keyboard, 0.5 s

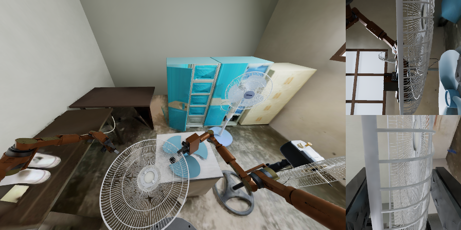R 40 593 316, -84 9 -53, 9 100 2, 29. L -382 589 339, 85 -1 -52, 1 100 -1, 60. Base. Camera 1459, 0 65 76, 100 0 0

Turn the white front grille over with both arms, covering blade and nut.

R> r1 s5 q1 x10 L> d10 r1 s2 e2 x1
